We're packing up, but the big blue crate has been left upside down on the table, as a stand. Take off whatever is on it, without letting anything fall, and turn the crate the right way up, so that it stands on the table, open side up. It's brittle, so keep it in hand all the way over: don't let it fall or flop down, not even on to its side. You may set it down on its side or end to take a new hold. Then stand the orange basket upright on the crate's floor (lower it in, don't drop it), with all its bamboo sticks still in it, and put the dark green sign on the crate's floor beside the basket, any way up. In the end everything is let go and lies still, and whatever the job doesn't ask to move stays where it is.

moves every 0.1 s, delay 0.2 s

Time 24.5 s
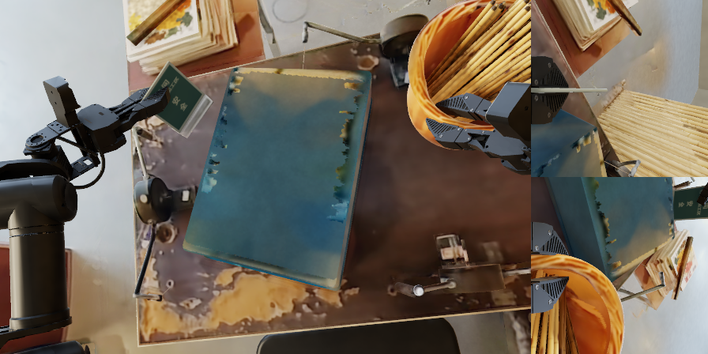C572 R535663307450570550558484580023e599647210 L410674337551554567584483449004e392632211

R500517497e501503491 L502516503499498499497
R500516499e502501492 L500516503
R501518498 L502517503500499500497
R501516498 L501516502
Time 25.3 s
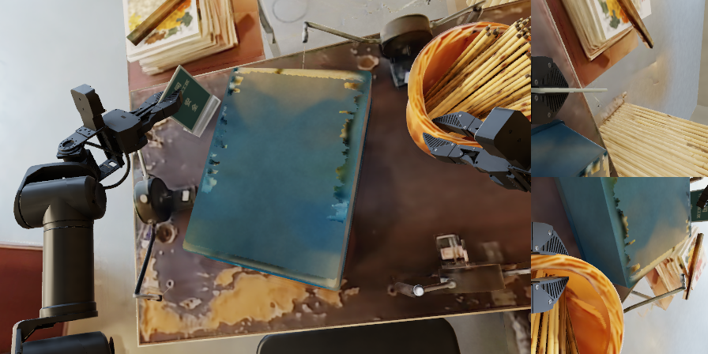C572 R535675306450570551560485578023e598652201 L410686341546554570588482455004e398635215

R498509498 L502510499
R498509498 L503509499
R498507498499499499528 L502506499500500500540
R498505498499499499528 L502503499500500500540
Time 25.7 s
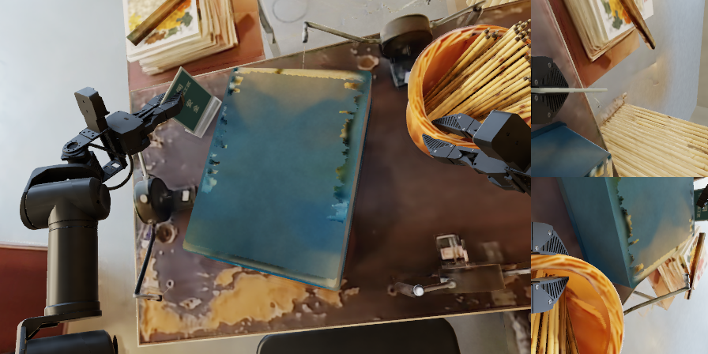C572 R536678306450570552560485578023e598652200 L410689341546554571588482456004e399636215

R497505497499499500525 L501503499500500500540
R495509493497499500510 L501503499500500500527
R496510493497499500500 L501503499499500500514
R496507494 L501503499499500500507
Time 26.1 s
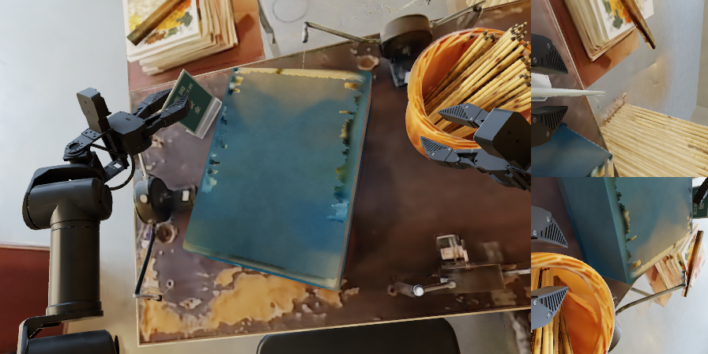C572 R536677308451569553561483578048e598652200 L410689341546554571588483456043e399636215

R497505496 L501502499
R498504497
R499502498
hold
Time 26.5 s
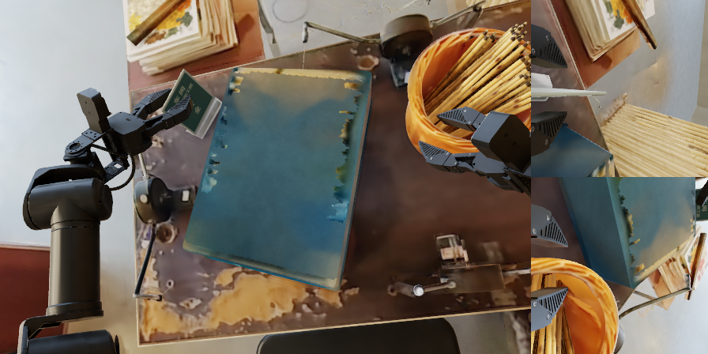C572 R535678306451570552560484578050e598652200 L410689341546554571588482456053e399636215

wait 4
R500485499
R500470499
R500472503
R497471506500498501500
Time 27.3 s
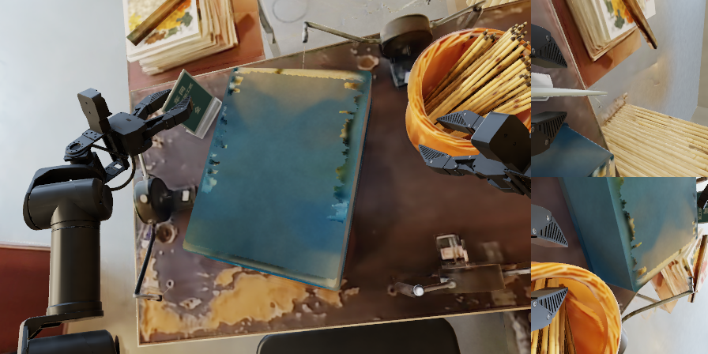C572 R535677305450571550560486579050e598652201 L410690341546554570588482456053e399636215

R493467505496496503500
R494468509498497502500
R491478511494494503500
R485484511488490505500
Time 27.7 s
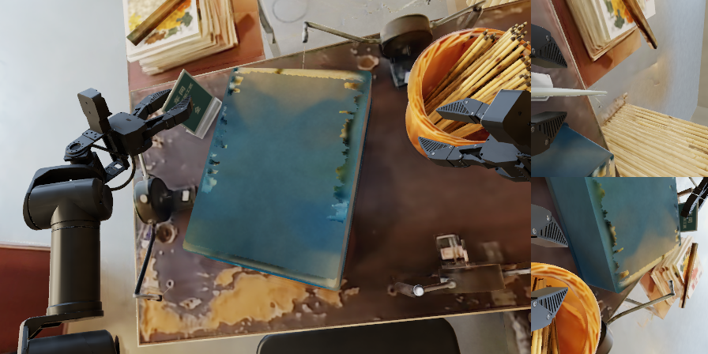C572 R533665305447571546557490582050e599647210 L410690341546554570588482456053e399636215

R487483516486490503508
R486484517486489502508
R485485517486489500512
R485486517486489498508
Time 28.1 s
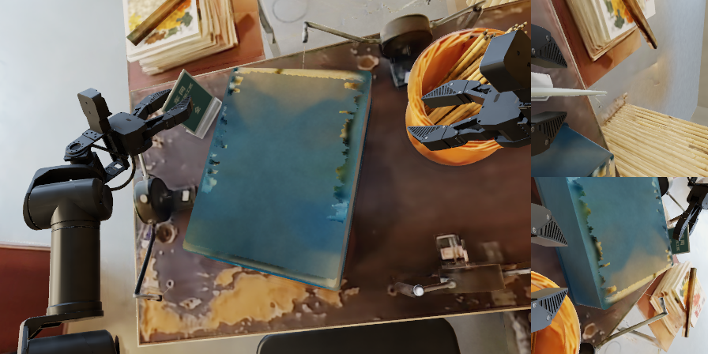C572 R527660308438575523545509589053e598636225 L410690341546554570588482456053e399636215

R485485514486489497512
R486485513487488495509
R490485509489487495515
R494485504490486495512
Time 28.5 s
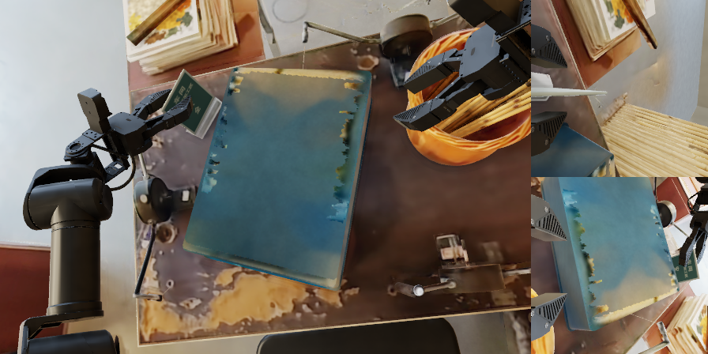C572 R520656311438579495530529591065e591619241 L410690341546554570588482456053e399636215

R506487491492485499520e491467512
R514487480494483502515e507476502
R522492474496489504524
R516496470498494506518
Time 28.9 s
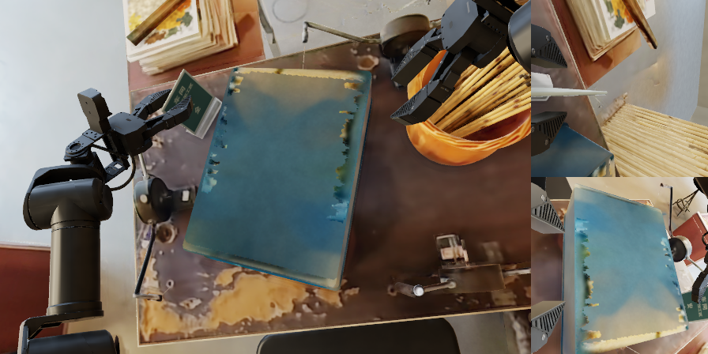C572 R519651308445578470509541591084e584607249 L410690341546554570588482456053e399636215

R513498465498495508512
R507496481500497506505
R494500484499502504500e516495490
R480501478497506504500e516497489
